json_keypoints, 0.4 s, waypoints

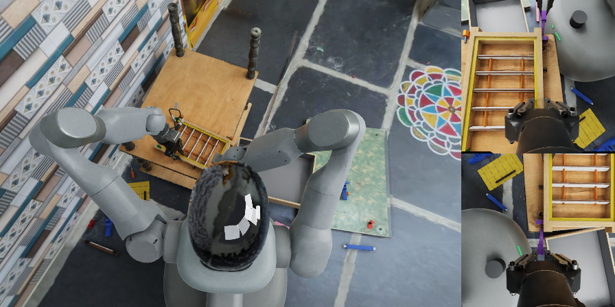R 273 29 384, 3 12 -99, 95 -32 -1, 13. L 365 238 377, -10 -23 -97, -94 33 1, 20. Camera -41 0 1533, 36 2 -93, 9 -100 2
{"right": {"points": [269.8, 14.8, 503.3, 257.5, 33.9, 384.4, 288.7, 23.5, 384.0]}, "left": {"points": [376.6, 266.2, 492.7, 346.3, 244.8, 376.8, 384.1, 231.6, 376.3]}}

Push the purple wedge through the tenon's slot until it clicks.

{"right": {"points": [266.3, 7.4, 496.8, 262.1, 32.8, 379.1, 281.0, 26.4, 378.8]}, "left": {"points": [378.1, 266.2, 493.8, 357.7, 241.8, 377.7, 376.6, 235.2, 377.5]}}
